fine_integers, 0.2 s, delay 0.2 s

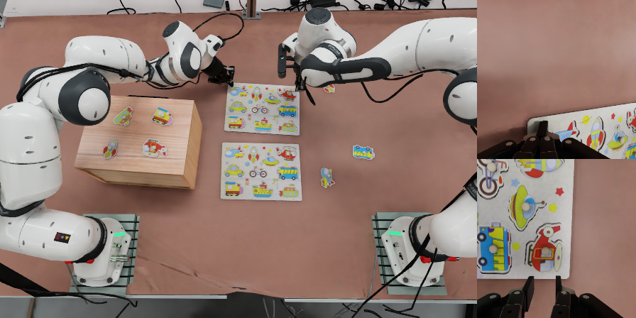R 571 -178 63, 1 -1 -100, 100 -7 1, 29. L 616 88 20, -1 -51 -86, -1 -86 51, 0. Camera -52 39 1041, 31 2 -95, 0 -100 -2
57119,-17782,6311,22908,21304,-52,2925,61579,8761,1973,26096,-94,-46,36

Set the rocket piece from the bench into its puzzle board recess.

59475,-26962,6972,25721,18180,-10,2953,61381,8846,358,26212,-106,-96,0
